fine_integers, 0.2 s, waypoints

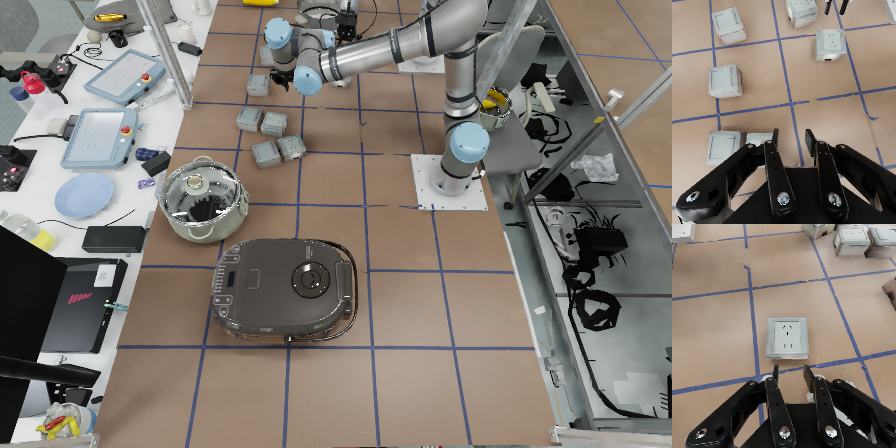R 382 -247 74, 7 42 -91, 99 -16 0, 43. L 578 81 164, -7 -37 -93, -98 18 0, 44. Camera 469 1124 1033, -4 -48 -87, -100 0 5
38213,-24675,7390,-21515,-18224,-4787,4319,57769,8093,16439,18069,-21656,3523,4389

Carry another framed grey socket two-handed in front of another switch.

37880,-24779,7261,-21545,-18257,-4739,4355,57737,8100,16443,18067,-21657,3518,4347
